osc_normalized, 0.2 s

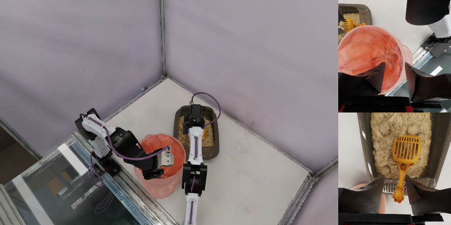R 420 30 147, 40 34 -85, 65 -76 0, 52. L 98 -47 302, 53 -47 -70, -72 -68 -9, 51. Camera -155 -346 1200, 44 42 -79, 69 -72 0

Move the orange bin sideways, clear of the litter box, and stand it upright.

[0.000, 0.000, 0.000, 0.000, 0.000, 0.000, -0.21, -0.011, -0.010, 0.001, -0.010, -0.005, -0.007, -0.20]
